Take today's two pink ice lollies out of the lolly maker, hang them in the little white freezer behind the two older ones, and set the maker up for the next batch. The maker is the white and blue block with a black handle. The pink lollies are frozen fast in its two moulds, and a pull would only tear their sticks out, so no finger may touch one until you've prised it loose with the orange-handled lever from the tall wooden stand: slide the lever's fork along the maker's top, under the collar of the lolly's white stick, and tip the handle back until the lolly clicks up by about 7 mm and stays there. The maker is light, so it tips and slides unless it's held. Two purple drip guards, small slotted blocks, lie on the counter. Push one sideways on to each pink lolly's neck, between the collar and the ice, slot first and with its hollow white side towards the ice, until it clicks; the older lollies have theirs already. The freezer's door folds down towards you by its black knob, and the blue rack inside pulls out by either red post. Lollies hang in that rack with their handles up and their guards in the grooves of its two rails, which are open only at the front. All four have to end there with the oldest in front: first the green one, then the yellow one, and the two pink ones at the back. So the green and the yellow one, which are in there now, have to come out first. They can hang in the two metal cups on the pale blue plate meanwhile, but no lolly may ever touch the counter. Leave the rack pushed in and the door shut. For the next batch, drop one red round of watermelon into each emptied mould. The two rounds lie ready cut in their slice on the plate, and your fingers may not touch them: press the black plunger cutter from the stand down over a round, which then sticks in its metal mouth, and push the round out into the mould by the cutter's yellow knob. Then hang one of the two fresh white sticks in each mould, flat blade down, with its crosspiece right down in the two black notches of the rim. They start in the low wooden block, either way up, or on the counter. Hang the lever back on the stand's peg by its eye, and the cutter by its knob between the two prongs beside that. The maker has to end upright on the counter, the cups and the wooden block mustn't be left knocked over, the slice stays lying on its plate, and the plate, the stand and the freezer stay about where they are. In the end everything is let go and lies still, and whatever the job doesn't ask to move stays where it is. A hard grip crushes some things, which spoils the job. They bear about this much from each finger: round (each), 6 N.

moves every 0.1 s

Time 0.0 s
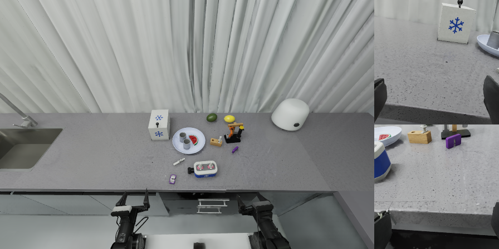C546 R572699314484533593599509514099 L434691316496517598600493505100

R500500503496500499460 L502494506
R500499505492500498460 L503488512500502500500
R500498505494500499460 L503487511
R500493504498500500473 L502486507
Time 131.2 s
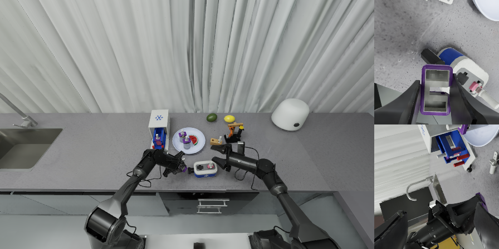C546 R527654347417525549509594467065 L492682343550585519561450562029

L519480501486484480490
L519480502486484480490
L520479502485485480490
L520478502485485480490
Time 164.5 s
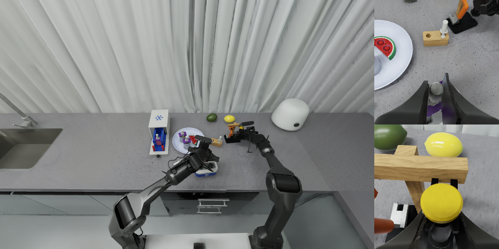C546 R583689408485559579598500519022 L520661355531569565590499457013

R502500488501503500490 L462484514500504500490
R502501488501503500490 L464485513501505500490
R503502488501503500490 L467487513502504499490
R502502487 L467489514502504499490
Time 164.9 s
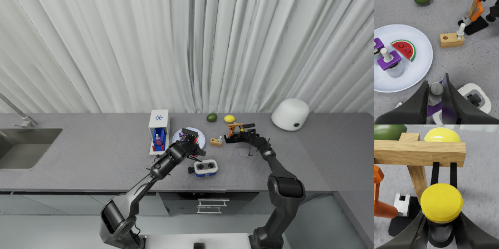C546 R583689403486559580599500517022 L506656359533570564589500454013

R502501486 L466490515503504498490
R503501486 L468491515503504498490
R504500485500500500490 L468495516503503498490
R504500484500499500490 L468499516502503498490
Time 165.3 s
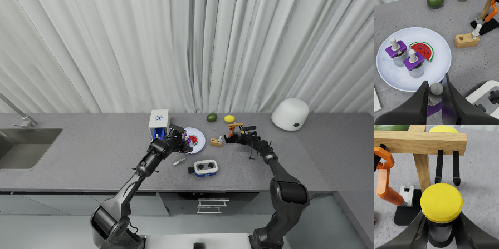C546 R583688399486558580599500517022 L494653363534569564588502452013

R504501483499498500490 L469501517502503498490
R501503488 L469504517502502498490
R500505494 L470507518502502497490
R499506498 L471509518501501497490
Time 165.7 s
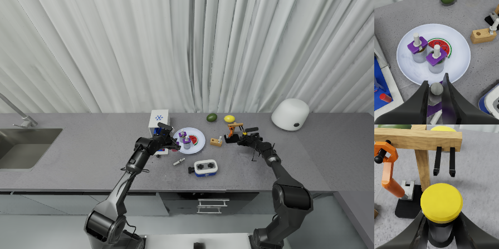C546 R584686395486557581598498519022 L479656367533569564587504450013

R500507499 L471512518501501497490
R500507499 L471514518500501496490
R500507499 L473515518500500496490
R500507499 L473516518500500495490
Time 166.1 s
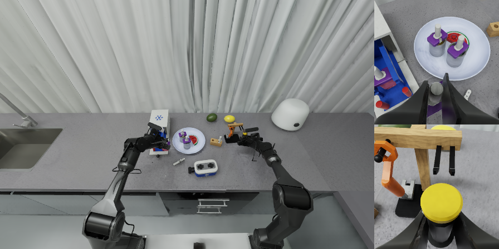C546 R584686395485558580598499519022 L468660371533570563586505450013

R499506499 L473519519500499494490
R499505500 L474521519500499494490
R500504500 L477524520500499493490
R500503500 L481524519500499493490
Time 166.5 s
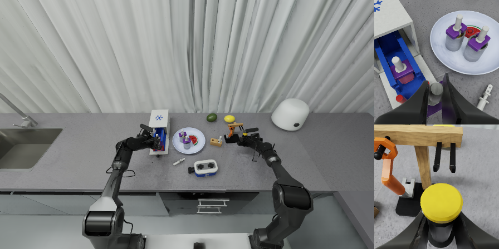C546 R584687394485558580598500519022 L455666375533569564586505450013

R500502500 L485521518500498493490
L490518516499498493490
L495513513499498493490
L500513511499499492490
